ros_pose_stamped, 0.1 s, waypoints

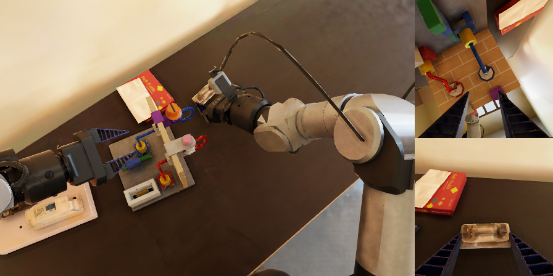R 583 -182 32, 79 34 -50, 40 -92 0, 73. L 478 56 149, 21 -86 -47, 89 -3 45, 48. Camera 191 -20 810, 32 -14 -94, -39 -92 0
right_pose: {position: {x: 0.5831, y: -0.1817, z: 0.0323}, orientation: {x: -0.849, y: -0.176, z: -0.487, w: 0.100}}
right_gripper: {position: 0.0733}
left_pose: {position: {x: 0.4784, y: 0.0560, z: 0.1492}, orientation: {x: 0.690, y: 0.509, z: -0.200, w: 0.474}}
left_gripper: {position: 0.0483}

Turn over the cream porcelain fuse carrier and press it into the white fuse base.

right_pose: {position: {x: 0.5793, y: -0.1801, z: 0.0521}, orientation: {x: -0.850, y: -0.172, z: -0.488, w: 0.099}}
right_gripper: {position: 0.0322}
left_pose: {position: {x: 0.4647, y: 0.0640, z: 0.1683}, orientation: {x: 0.726, y: 0.463, z: -0.172, w: 0.479}}
left_gripper: {position: 0.0529}
